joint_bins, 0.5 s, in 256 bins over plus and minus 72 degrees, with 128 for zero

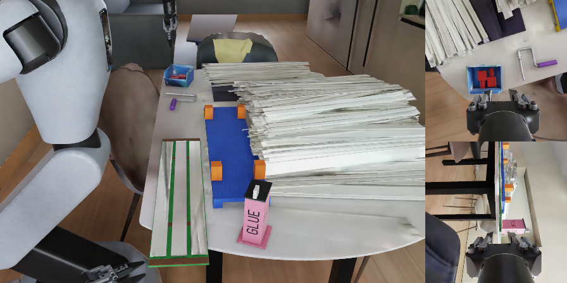R joints 57 -45 -142 83 -74 24 67, 195 -376 3, 86 51 -1, 1 1 100, 34. L joints 73 48 24 -84 -88 15 52, 244 680 199, 4 -1 -100, -28 -96 0, 43. Camera 300 -928 604, 7 87 -48, 100 -7 1

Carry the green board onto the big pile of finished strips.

134 127 127 134 131 128 118 96 128 128 128 128 128 128 128 119
